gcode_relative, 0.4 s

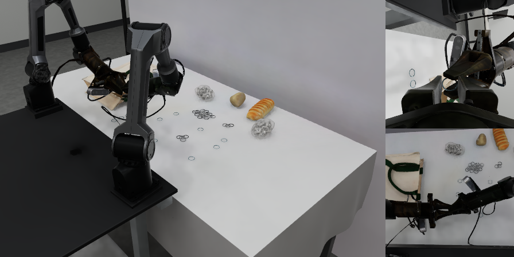R 210 72 165, -26 89 -37, 9 41 91, 21. L 209 89 164, 13 -92 -36, -96 -20 18, 21. Camera -383 -967 727, 56 64 -52, 75 -66 0

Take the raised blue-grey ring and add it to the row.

T1 G91 G1 X-0.5 Y0.3 Z0.0 A0.0 B0.0 C0.0 S36.9
T2 G91 G1 X0.5 Y0.3 Z0.1 A0.0 B0.0 C0.0 S14.3
